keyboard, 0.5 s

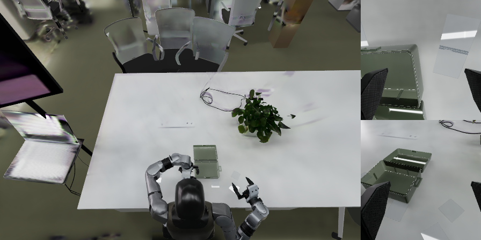R 312 1011 255, -35 26 90, 94 6 35, 82. L 42 1096 326, 19 98 -10, -97 21 13, 82. Camera 1192, -1 83 55, 100 2 0

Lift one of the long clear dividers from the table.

L> a26 f3 w12 i4 e6 j9
